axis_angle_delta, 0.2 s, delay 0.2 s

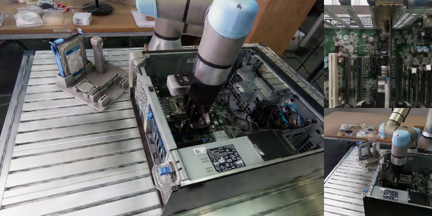R 458 -79 80, 0 -1 -100, -100 0 0, 17. Camera 751 -305 498, -63 29 -72, 28 95 13

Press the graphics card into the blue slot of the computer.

position: 0.1 0.0 -0.5; rotation: 0.78 0.60 0.15 0.2; gripper: 0.0
